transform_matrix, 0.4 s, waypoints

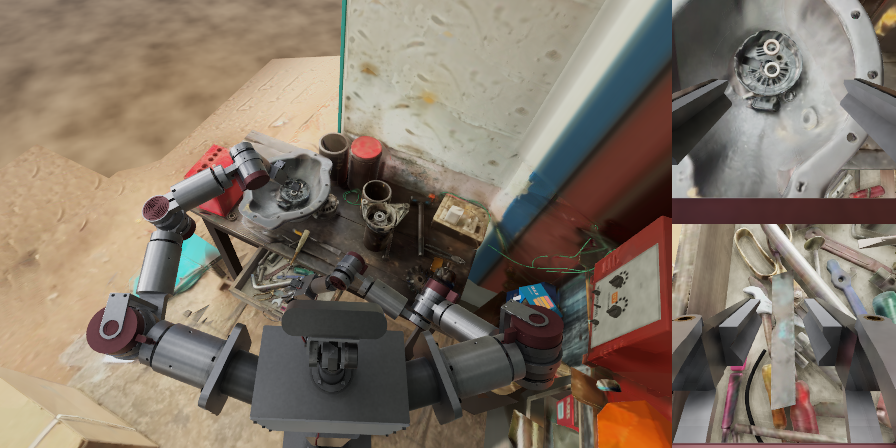R 326 170 -26, 22 53 -82, 93 -38 0, 34. L 616 181 252, 44 -20 -87, -43 -90 0, 82. Camera -188 5 1208, 56 0 -83, 3 -100 2
right matrix: 0.311 0.925 0.218 0.326 0.759 -0.380 0.529 0.170 0.572 0.001 -0.820 -0.026; gripper: 0.034
left matrix: 0.789 -0.430 0.440 0.616 -0.378 -0.903 -0.205 0.181 0.485 -0.005 -0.874 0.252; gripper: 0.082

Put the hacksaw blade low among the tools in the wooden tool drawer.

right matrix: 0.310 0.926 0.216 0.331 0.760 -0.378 0.529 0.169 0.571 0.000 -0.821 -0.037; gripper: 0.035
left matrix: 0.788 -0.430 0.440 0.616 -0.378 -0.903 -0.205 0.181 0.486 -0.005 -0.874 0.252
